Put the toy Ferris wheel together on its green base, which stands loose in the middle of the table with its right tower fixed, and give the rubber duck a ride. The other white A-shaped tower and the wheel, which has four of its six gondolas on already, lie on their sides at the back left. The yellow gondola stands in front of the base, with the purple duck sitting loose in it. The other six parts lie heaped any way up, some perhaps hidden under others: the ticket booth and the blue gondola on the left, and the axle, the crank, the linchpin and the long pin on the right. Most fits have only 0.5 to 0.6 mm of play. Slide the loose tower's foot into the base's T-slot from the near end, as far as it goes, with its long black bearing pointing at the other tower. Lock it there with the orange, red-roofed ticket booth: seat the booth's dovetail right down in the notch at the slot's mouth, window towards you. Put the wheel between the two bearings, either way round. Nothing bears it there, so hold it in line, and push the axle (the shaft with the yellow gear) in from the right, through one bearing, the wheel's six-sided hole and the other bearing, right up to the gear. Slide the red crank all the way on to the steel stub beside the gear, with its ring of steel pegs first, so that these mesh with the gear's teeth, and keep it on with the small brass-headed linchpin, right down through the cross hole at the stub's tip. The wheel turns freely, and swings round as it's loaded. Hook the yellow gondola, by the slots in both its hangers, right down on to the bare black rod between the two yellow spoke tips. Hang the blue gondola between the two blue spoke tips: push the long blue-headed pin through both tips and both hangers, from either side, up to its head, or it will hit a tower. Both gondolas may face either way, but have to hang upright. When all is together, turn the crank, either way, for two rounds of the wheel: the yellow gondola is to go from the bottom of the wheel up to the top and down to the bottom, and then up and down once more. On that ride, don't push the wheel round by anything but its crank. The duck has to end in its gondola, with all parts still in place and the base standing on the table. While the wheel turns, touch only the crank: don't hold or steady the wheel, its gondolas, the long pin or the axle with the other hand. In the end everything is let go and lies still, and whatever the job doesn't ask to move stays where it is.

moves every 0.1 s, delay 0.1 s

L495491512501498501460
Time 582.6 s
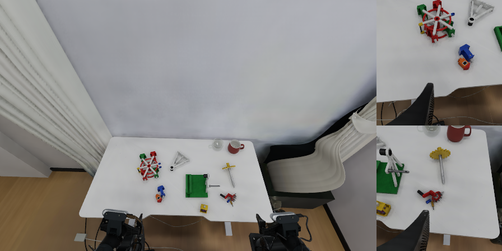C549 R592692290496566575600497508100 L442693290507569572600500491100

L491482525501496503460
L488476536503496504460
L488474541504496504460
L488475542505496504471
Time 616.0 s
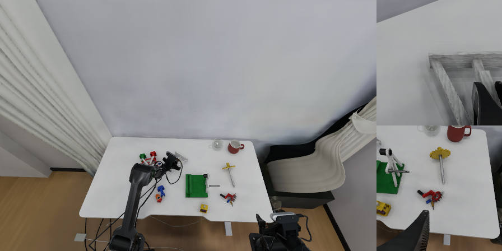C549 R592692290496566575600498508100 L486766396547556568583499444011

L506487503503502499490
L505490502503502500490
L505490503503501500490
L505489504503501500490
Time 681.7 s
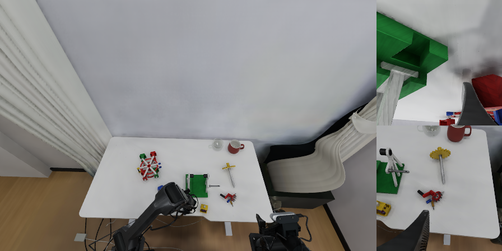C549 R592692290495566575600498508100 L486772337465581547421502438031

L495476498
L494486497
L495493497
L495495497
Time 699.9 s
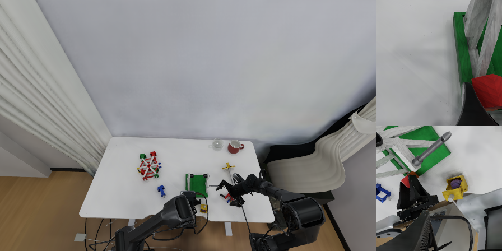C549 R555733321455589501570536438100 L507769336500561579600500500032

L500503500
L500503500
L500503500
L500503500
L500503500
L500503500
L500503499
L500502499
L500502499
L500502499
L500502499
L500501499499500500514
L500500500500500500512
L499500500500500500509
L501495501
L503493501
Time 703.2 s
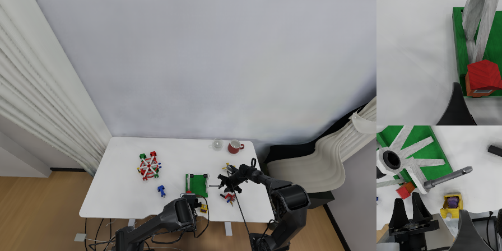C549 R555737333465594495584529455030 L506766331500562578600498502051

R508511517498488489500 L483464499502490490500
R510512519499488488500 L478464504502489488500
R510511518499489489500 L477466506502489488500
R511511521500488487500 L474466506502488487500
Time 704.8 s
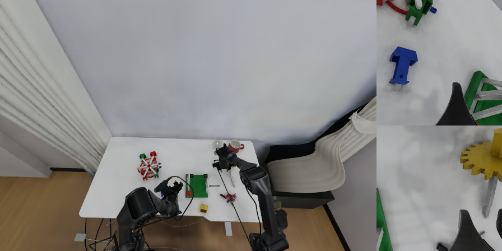C549 R567752370523597499597477497030 L481739339495568573572452551051

R517503532506495482500 L489492514496491484500
R514501525505496485500 L492492511497494488500
R514499523506497485500 L491492514497493487500
R514498525507497485500 L491490518497492484500
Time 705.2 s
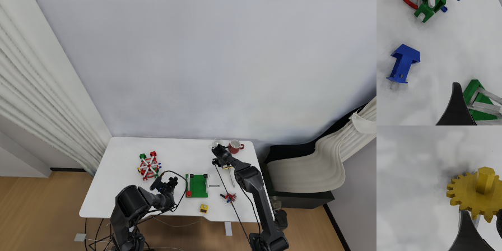C549 R571755379537593506593463502030 L477739342497573568558446561051

R511497519505498488500 L486488525496490481500
R508496509503499492500 L483487527495489480500
R506495502501501496500 L478485528495489480500
R504495500501501497500 L474484527494489481500
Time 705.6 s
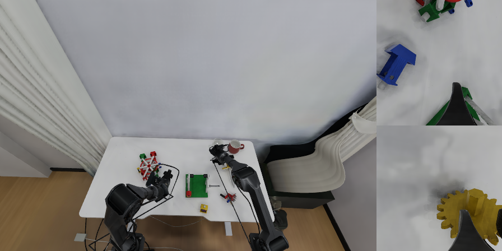C549 R573755385546588512589454503030 L472737350503578562537441572051

R504495499 L482487519497493487500
R504495499 L480486517497494489500
R504496499 L475485518497493488500
R504496499 L475484517497494489500
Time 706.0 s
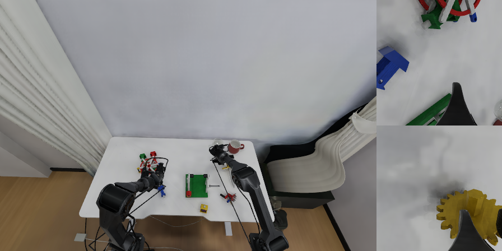C549 R573755385546588512589454503030 L464735356510582556517443580051

R504496499 L472484516497494489500
R505496499 L470484515497494489500
R504496499 L469484515496494489500
R504496499 L465485515495494489500
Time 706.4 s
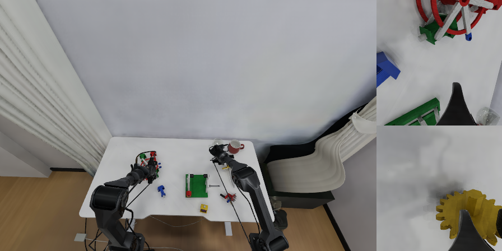C549 R573755385546588512588453502030 L454732362516584553501447585051

R503496499 L463487513494494489500
R503497499 L462490511494495489500
R503497499 L474494506496497493500
R503496499 L474499506494498493500
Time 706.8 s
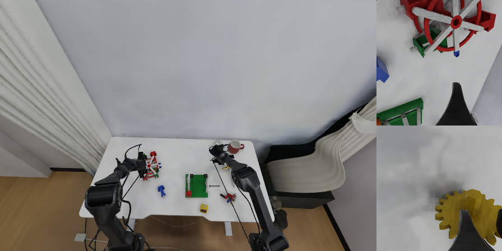C549 R573755385547588512588453502030 L441729367522585548487453587051

R503497499 L471503507491498493500
R503497499 L465504507489497492500
R503497499 L468513508487498492500
R503497499 L473521510486499492500
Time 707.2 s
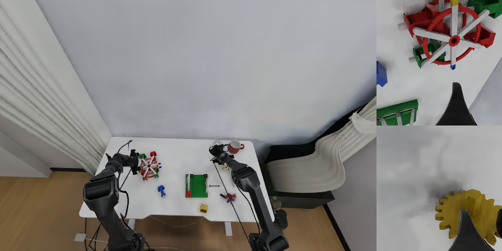C549 R573755385547588512588453502030 L430731371528587541479464591052

R503497499 L480522509487500494500
R502497499 L483526507487500495500
R502498499 L484526506487501496500
R501498499 L485526504488501497500
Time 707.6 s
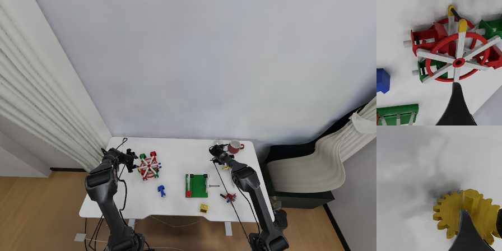C549 R574755385548587512588452502030 L423740374534590527476480595051

L489518502491501498500
L491514500493500499500
L492511500495500499500
L492509499495500499500
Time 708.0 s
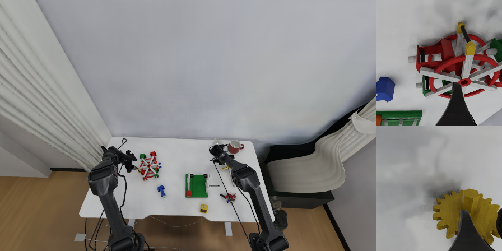C549 R574755385548587512588452502030 L420748375537591517475492597051

L493508499496500499500
R500498500 L494505499496500500500
R500498501 L495504499497501500500
R500498501 L496503500497501500500
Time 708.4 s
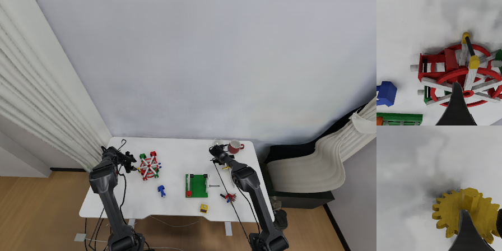C549 R574755384548587512587451502030 L417752375538592512475498597052

L496503500
L496503500497500500500
L497501500
L498498500
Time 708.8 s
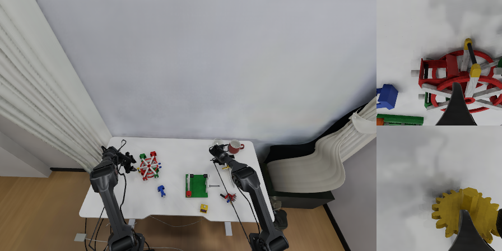C549 R574755384548587512587451502030 L416755375539592509475501597052

L499496500
L499496500
L499496500
L499496500
L499496500
L500496500
L500496500
L500496500
L500496501
L500496501
L500496501
L500496501
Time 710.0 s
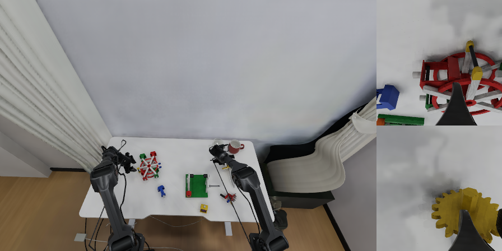C549 R574754384548587512587451502030 L416755374539592508475502597052

L500496501
L500496501
L500496501
L500497501
L500497501
L499497501
L500498500
L500498501
L500498501
L500498501
L499498501
L499498501
L500498501
L500498501
hold
L499498501
R505509500 L503508501501500500469
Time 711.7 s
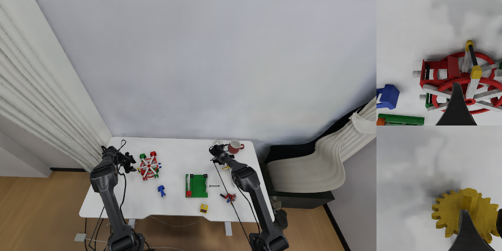C549 R574754385548587512587452502030 L416755375539592508475502597052

R509517501499501500500 L506515502501500500469
R509520501 L507518502501500500483
R510524500 L510520502
R509523501 L511520501
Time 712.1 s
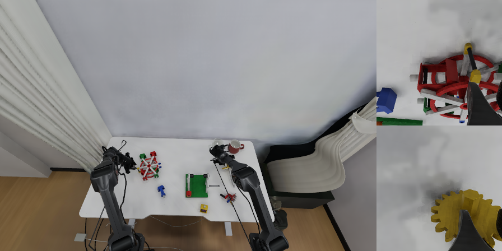C549 R575757385548587511587451502030 L416757375538592509474501597021

R508521501 L510519501
R507518500 L508515501
R506517500 L507514501
R506516500 L507513501
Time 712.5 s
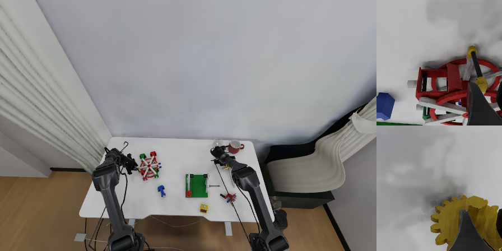C549 R577760385548587512587451502030 L418761375538592509474501597021

R505516501 L507513501
R506516502 L507513501
R505515503501500501500 L508514502
R504513502 L507512501
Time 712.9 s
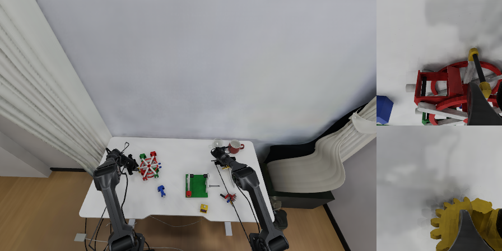C549 R578763385548587511587451502030 L419763376538592509474501597021

R503511502 L506509501
R503510499 L504506501
R503510498 L504506501
R503510498 L504506501
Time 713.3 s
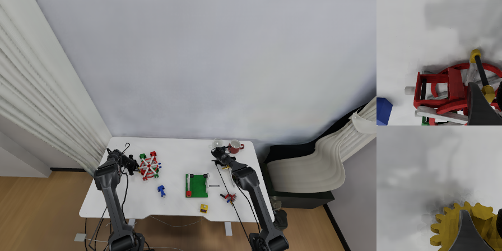C549 R579763386548587512587452502030 L419764376538592509474502597021

R503510498 L504506501
R503510498 L504506501
R502510498 L504505501
R502510498 L503504501
R503510498 L502502500
R502510498 L501502500
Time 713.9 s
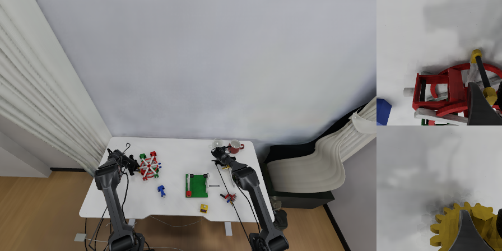C549 R579763386548587512587452502030 L420765376538592509475501597021

R502510498 L501502500
R502510498 L501502500
R502509498 L501502500
R502509498 L501502500
R502508498
R502507498
R502507498
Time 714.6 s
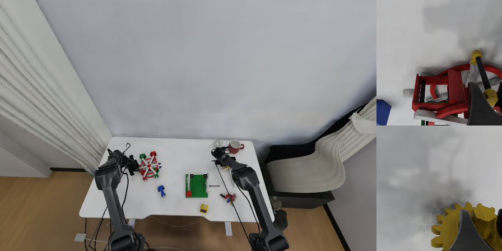C549 R579764386548587512588452502030 L420766376539592509474501597021

R502506498
R502504498
R501501499
hold
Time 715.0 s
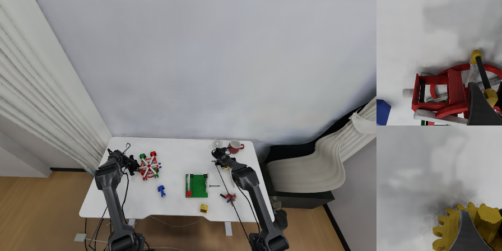C549 R579766386548587512588452502030 L420766376539592509475501597021

hold
hold
R500499501500500500470 L500500499500500500479
R500499501500500500470 L500500500500500500479
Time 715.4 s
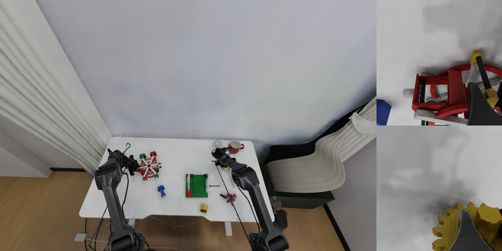C549 R579766386548587512588452502024 L420766376539592509475501597016

R500500500500500500483 L500500500500500500490
R499500500500500500483 L500499500500500500490
R499499501500500501483 L500500500500500500490
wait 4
R499490499 L500490500
R500480498 L500480499
R500471498 L499471499
R499464500 L499462500
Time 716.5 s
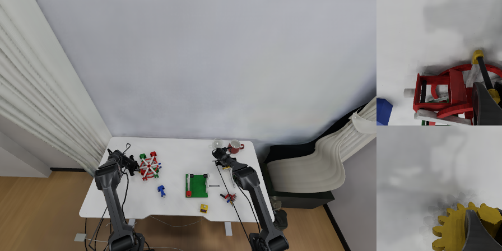C549 R580764385547587511588452502018 L420765375539592509475502597011

R499472499 L499468502
R500483497 L499479501
R501491496 L498488500
R501494495 L498490501
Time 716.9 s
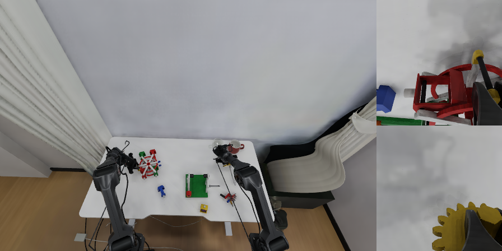C549 R579757386546588513588453502018 L421758375539592509475502597011

R500494496 L498490501
R500493497 L498490501
R500493497 L498490501
R500493497 L498490501
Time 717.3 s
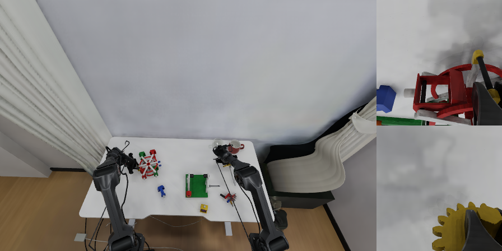C549 R579758386546588512588453502018 L421758375539592508475502597011

R500493497 L498491501
R500493497 L498492502
R500493497 L498493502
R500493497 L498493502
R500493497 L498493502
R500493498 L498493502
R500493498 L498493502
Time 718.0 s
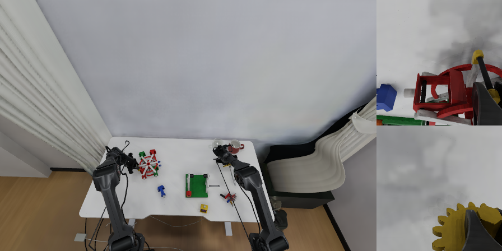C549 R579758386547588512588453502018 L421758375539592508475502597011

R500494498 L498493502
R499494499 L498495502
R499494499 L498497502
R499494499 L498498502
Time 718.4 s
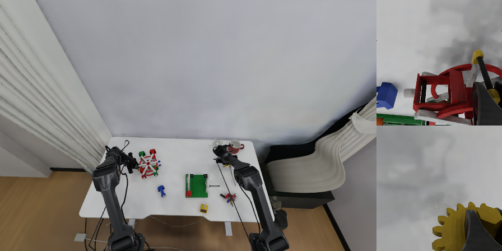C549 R580757386547588512588453502018 L421756375539592508475502597011

R499494499 L498498502
R499494499 L499498501
R499496499 L499498501
R499497499 L499498501
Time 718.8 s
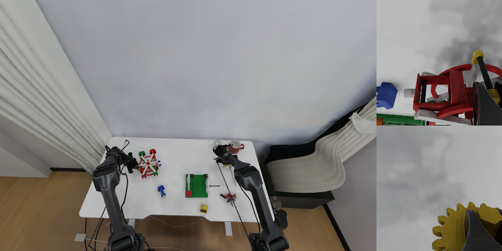C549 R580757385547588512588453501018 L421756375539592508475502597011

R499497499
R499497499
R499497499
R499498499
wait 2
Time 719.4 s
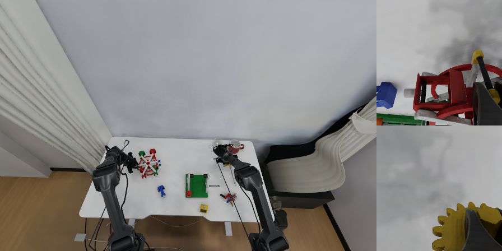C549 R580756385547587512588452501018 L420756375539592509475502597011

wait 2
R502496497500504503490 L503492507504503503490
R503492494501509506490 L506484513508506506490
R504488490501513509490 L510475519512509509490
R508485488502517511490 L515470522515511511490
